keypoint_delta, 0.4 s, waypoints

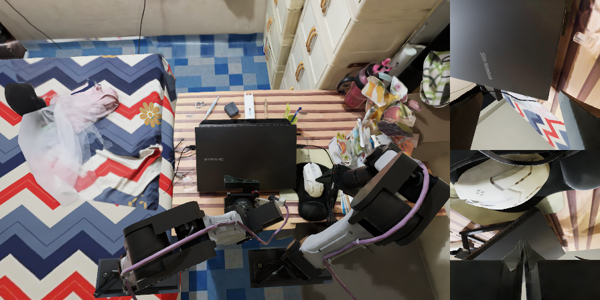R 316 824 229, -28 96 8, -33 -2 -94, 0. L 15 823 201, -3 68 73, -1 73 -68, 86. Camera 921, 0 93 38, 100 0 0

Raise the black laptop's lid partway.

R500499501501500498501500497 L497516497500501505494489506
